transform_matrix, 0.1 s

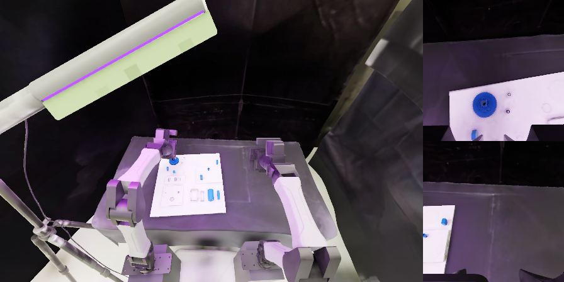R 335 -255 225, 75 -1 -66, -2 -100 -1, 74. L 469 186 133, 65 -9 -76, -14 -99 0, 28. Camera -102 -9 882, 67 -3 -74, -3 -100 1
right matrix: 0.659 -0.019 0.752 0.335 -0.018 -1.000 -0.009 -0.255 0.752 -0.008 -0.659 0.225; gripper: 0.074
left matrix: 0.750 -0.138 0.647 0.469 -0.102 -0.990 -0.093 0.186 0.654 0.003 -0.757 0.133; gripper: 0.028

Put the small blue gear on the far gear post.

left matrix: 0.768 -0.112 0.630 0.498 -0.085 -0.994 -0.074 0.197 0.635 0.003 -0.773 0.120; gripper: 0.027
